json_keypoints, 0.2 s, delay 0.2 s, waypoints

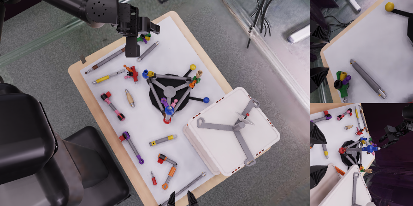R 298 -304 272, 44 77 -46, 87 -50 0, 38. L 554 292 132, 50 6 -87, -70 62 -36, 46. Camera 270 -193 1102, 13 21 -97, 85 -53 0
{"right": {"points": [244.3, -396.2, 327.6, 272.2, -289.3, 272.4, 322.9, -318.4, 272.5]}, "left": {"points": [494.1, 285.1, 235.6, 530.9, 312.0, 119.9, 576.9, 271.6, 143.7]}}

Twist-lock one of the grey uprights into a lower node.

{"right": {"points": [244.7, -396.4, 327.6, 272.1, -289.2, 272.5, 324.0, -319.1, 272.6]}, "left": {"points": [454.6, 299.7, 201.7, 502.4, 340.0, 93.9, 537.4, 285.7, 109.7]}}
